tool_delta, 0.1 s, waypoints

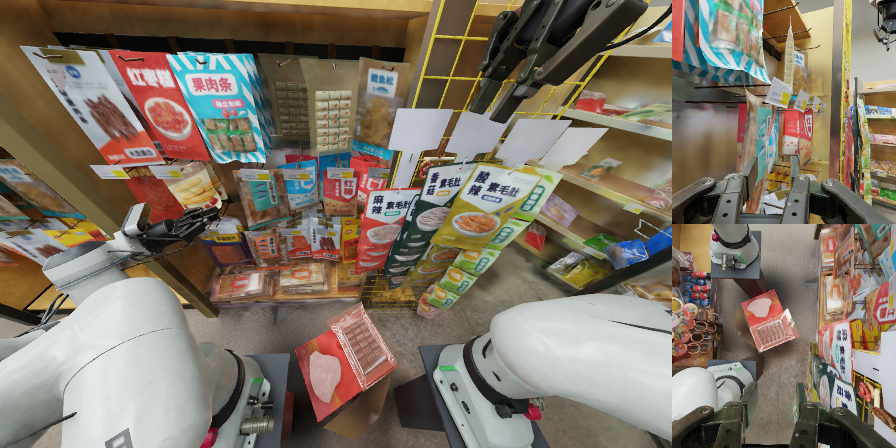R 208 56 286, -17 99 -2, -9 0 100, 40. L -367 396 444, 87 -20 45, 45 -4 -89, 34. Camera 1217, 2 70 72, 100 -3 0

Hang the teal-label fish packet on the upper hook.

done
